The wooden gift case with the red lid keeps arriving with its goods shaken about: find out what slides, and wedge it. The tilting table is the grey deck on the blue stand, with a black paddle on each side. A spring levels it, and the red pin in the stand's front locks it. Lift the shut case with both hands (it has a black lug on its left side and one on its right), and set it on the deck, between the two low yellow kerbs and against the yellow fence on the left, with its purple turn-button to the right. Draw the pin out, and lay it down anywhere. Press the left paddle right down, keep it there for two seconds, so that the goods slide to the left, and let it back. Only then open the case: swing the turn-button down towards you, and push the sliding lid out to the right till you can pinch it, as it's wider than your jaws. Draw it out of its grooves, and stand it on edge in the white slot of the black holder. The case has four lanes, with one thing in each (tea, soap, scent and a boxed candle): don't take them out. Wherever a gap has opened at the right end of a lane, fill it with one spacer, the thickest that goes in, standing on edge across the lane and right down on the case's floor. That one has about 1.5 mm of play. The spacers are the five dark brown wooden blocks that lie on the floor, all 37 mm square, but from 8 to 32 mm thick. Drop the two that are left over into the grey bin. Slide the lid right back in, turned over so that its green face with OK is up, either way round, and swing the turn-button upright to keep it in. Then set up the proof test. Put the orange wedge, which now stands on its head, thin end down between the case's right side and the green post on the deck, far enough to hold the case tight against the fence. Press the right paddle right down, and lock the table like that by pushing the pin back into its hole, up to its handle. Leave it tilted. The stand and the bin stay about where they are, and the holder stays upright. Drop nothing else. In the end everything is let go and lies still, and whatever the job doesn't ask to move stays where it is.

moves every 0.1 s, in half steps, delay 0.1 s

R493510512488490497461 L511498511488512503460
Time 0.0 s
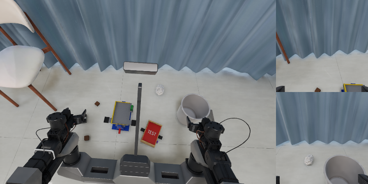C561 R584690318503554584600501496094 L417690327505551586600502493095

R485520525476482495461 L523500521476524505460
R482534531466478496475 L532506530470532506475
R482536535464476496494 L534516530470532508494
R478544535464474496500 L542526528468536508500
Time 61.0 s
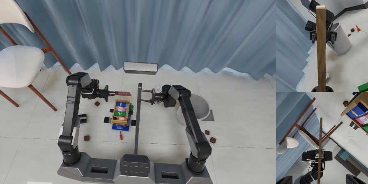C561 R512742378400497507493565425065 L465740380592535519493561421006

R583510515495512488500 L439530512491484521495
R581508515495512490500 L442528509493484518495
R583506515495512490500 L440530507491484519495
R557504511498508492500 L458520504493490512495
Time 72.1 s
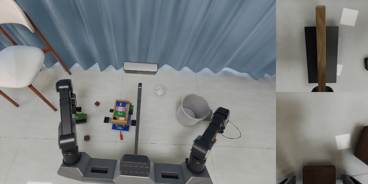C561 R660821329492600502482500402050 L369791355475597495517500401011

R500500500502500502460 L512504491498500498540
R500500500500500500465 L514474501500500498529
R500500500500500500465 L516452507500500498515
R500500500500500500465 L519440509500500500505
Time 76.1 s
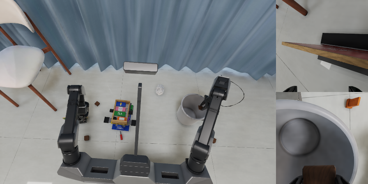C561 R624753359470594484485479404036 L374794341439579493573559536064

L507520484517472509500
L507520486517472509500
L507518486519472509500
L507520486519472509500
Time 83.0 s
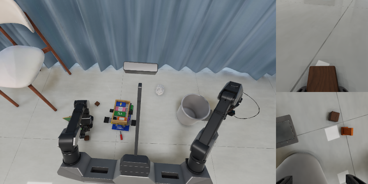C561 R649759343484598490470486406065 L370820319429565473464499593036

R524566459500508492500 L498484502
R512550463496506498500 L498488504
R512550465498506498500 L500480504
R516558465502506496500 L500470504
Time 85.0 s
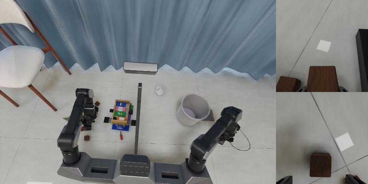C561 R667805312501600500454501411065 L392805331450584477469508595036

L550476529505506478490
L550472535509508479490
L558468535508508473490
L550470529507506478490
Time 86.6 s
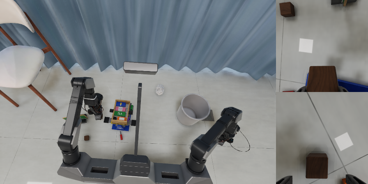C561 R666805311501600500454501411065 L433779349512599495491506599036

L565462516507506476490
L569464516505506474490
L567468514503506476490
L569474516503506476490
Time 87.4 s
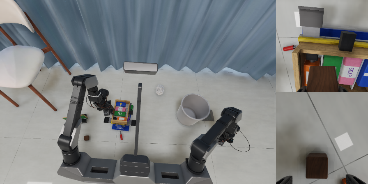C561 R666805311501600500454501411065 L458768354545589497501503600036

L575508510501508478490
L550506505501504486490
L540512502501504488490
L540514504501504488490
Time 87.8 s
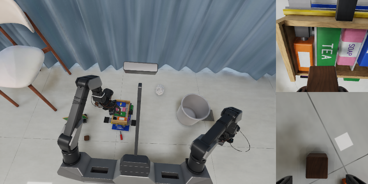C561 R666805311501600500454501411065 L469769356556583496505502600036

L540516502501504490490
L534512500502504492490
L530510500502504492490
L526508503502502494490
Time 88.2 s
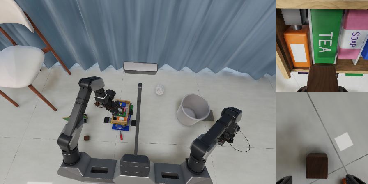C561 R666805311501600500454501411065 L475772356560580495508501600036

L522506503500502494490
L522504501500502494490
L522506501502502494490
L522506499
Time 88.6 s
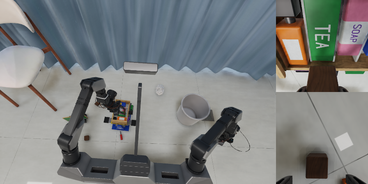C561 R666805311501600500454501411065 L478773356563578495509500600036

L516504501
L512500501
L510498501
L510498501
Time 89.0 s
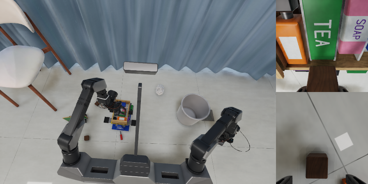C561 R666805311501600500454501411065 L479774356564577494509500600036

L508498502
L508498502
L506498502
hold
hold
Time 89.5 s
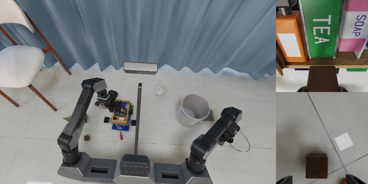C561 R666805311501600500454501411065 L480773356564577494509499600036

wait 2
R500526504500504500491 L502508498500502498490
R502544508500508500491 L502512496
R498548504498504502495 L500514496
R490544499 L500516498
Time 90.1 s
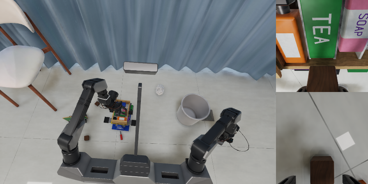C561 R668809312501600501450502413057 L481775356565576494510500600036

R492538496 L500518500
R494526496 L498514500
R494522496 L496514500
R496522500 L496518500
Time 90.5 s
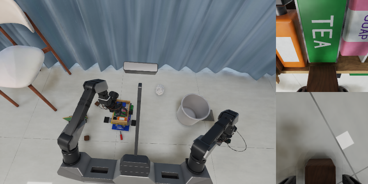C561 R667814312500600500450501413057 L481777356565576494510499599036

R496524500 L496520500
R494520498 L496516498
R494512496 L496518498
R494506498 L496518500
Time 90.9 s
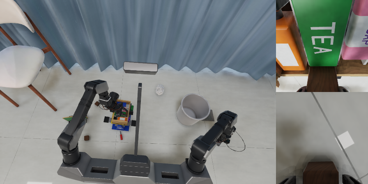C561 R667817312500600500450501413057 L482779355565576493510500599036

R496504502 L496518500
R498502502 L496514500
R496504502 L496508500
R498502500 L496504500
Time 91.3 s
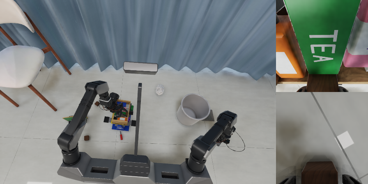C561 R667817312500600500450500413057 L482782355565576494510500599036

hold
hold
hold
hold
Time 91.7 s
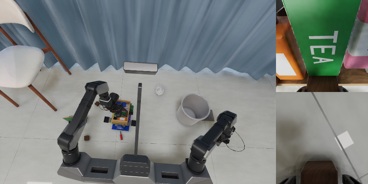C561 R667818312500600500450500413057 L482782355565576494511499599036

hold
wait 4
R500502500502500498460 L500500500500500498530
R500502500502500498460 L500500500500500498530
R498502500500500500460 L500490500500500500524
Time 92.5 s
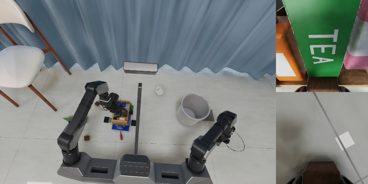C561 R667818312501600501451501413040 L481782355565575493511499599050

R496500498500502500464 L500480502500500500506
R498500498500500500464 L500462502
R498500500500500500464 L500450500
R498492500 L477456489500498508500
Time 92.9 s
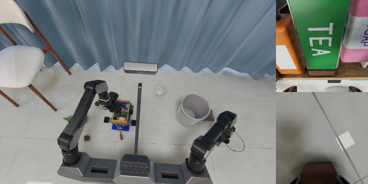C561 R667818312501600501450501413037 L481778356566575494511499599064

R500480500 L455466479501496514500
R500466502 L438478467499496518500
R506454508 L430486468501494522500
R511454509 L434492474503494522500
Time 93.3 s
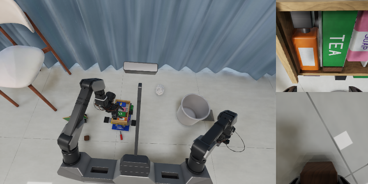C561 R665815311500600499450499413037 L472773351558581495509500600064

R503450520502500500490 L436500474501494524500
R494446530500500504490 L430508474501494526500
R494452532 L441508479501494522500
R494444536500498504490 L447514481501494522500
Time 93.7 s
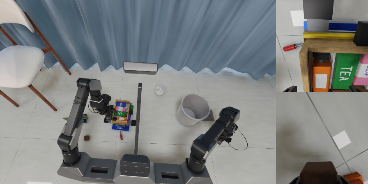C561 R665807313499600498450498414037 L459774347543590499505499600064

R486436537498498506490 L449518483501494524500
R486430541500498506490 L447520481499494524500
R489426545500498504490 L449524479497494524500
R488424541500498504490 L449528481497494524500
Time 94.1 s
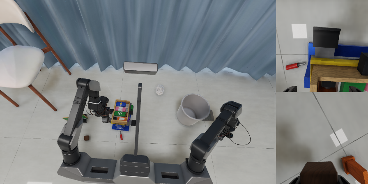C561 R662796318494600496450493414037 L449778344528596502502497600064

R486422541500498504490 L451528481497494524500
R494450530 L469518486497496514500
R494450530502498502490 L471518484497496514500
R486440529500500504490 L459522482497494520500
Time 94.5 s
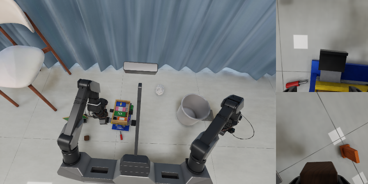C561 R659784324491599494451491413037 L442782342515599502499498600064

R482426535500500504490 L453528479497492524500
R492448531 L471518482497494514500
R490450529504498502490 L473518480495496514500
R479442525500500504490 L463522478495494520500
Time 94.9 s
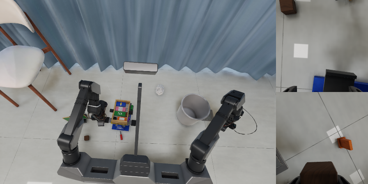C561 R656774328489599493451489414037 L435786340502600502496499600064

R476430531500500504490 L456528474495492524500
R490450531 L473518484497496514500
R484454531504498502490 L475516481495496514500
R472448532 L467520478495494520500
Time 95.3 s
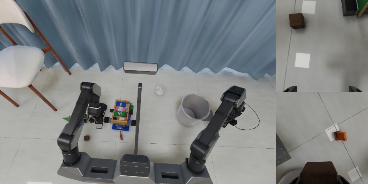C561 R652764332486599493451486414037 L428790336489599498493501600064

R466436540502498504490 L460524472495492522500
R480454533 L475516477495494514500
R476464537502498502490 L475516477495494514500
R464462544502498504490 L468520474495494520500
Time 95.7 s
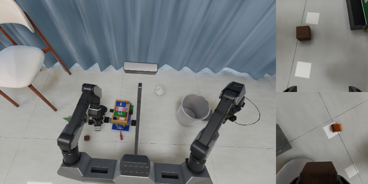C561 R647756336483598492451484414037 L422793332477597495488502599064

R453456553502496506490 L462524464493494522500
R451468561504496506490 L460530458493494524500
R448484565504496506490 L458534458495494524500
R447494559504494506490 L462534460495496522500
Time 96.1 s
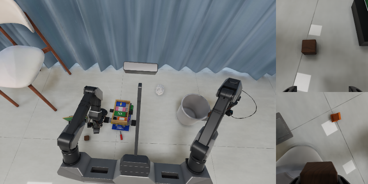C561 R638750345479597491452482414037 L415798326462592492484502599064

R464496538504496504490 L474522471497498514500
R472502532502498504490 L481522477499498512500
R474508528 L479524479501498512500
R474512528502496504490 L479524479501498510500
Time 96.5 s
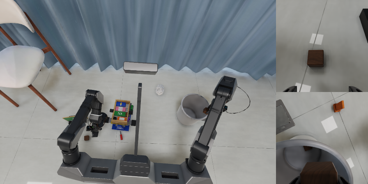C561 R631750352476597492454481413037 L410802321453587490483502598064

R477512521 L481520481501498510500
R483508519 L485516487502498508500
R485506515 L489514491502500506500
R489506513 L489510491500500506500
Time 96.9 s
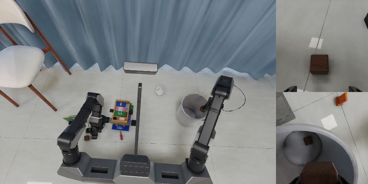C561 R627752356474596492455481413037 L407806318448585490482501598064

R491506513502498502490 L490510493500498506500
R489506515 L490510493502498506500
R489506513 L490510493
R492504508 L494506494
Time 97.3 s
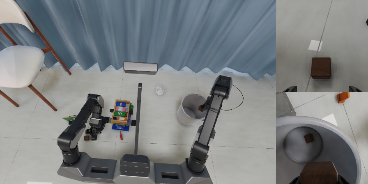C561 R625753358474596492456481412037 L405808316445583490482500598064

R498502506 L496504498
hold
hold
hold
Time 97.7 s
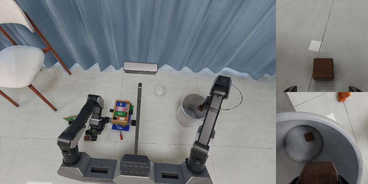C561 R625753358474596492456481412037 L405809315445583490482500598064

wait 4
R500500500500500500529 L490518499500502502491
R498500500500500500529 L484532497500502502491
R498500500500500500525 L481534491498500502495
R500500500500500500506 L487522491
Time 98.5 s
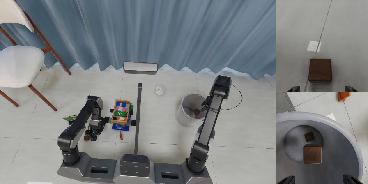C561 R624753359474596492456481412062 L403812316444582491482498598056

L492518494
L492518494
L490518495
L494510494
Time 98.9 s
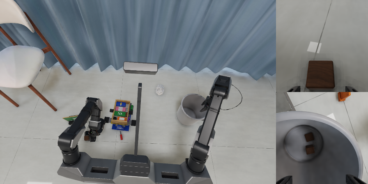C561 R624753359474596492456481412065 L400816315443582491482499598056

L496510496
L496512498
L494514496
L494514496
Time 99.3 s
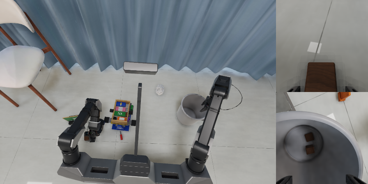C561 R624753359474596492456481412065 L399818315443582491482499598056

L496510496
L500506498
hold
hold
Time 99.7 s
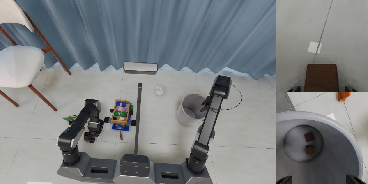C561 R624753359474596492456481412065 L398819315443582491482499598056

hold
hold
hold
hold
L502500500500502500460
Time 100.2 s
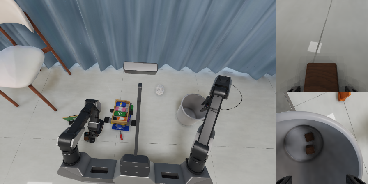C561 R624753359474596492456481412065 L398820315443582491482499598056

L502500498500502500460
L500500498500502500460
L500500498500500500464
L500500500500500500464
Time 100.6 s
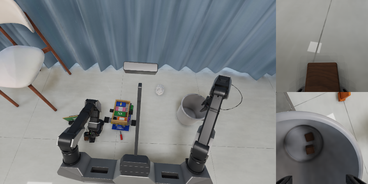C561 R624753359474596492456481412065 L398820315443582491483499599036

L500500498500500500464
L500488498
L500480498
L500460500
L500446504
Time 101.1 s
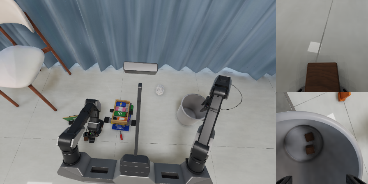C561 R624753359474596492456481412065 L398817314443582491483500599036

L520450527498500494490
L539462548495500488490
L552464565499500480490
L552462569503500476490
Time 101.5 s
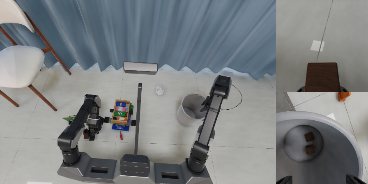C561 R624753359474596492456481412065 L402809317448584487483504598036

L544464562505500478490
L541460558506502472490
L543456560508504465490
L536454562512504465490
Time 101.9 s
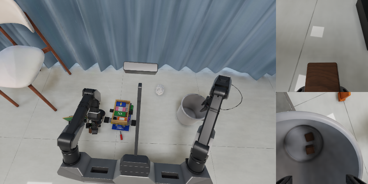C561 R624753359474596492456481412065 L412803328466593489485506599036

L530454564514504465490
L524454561514506467490
L522456561514508467490
L524456561514508467490
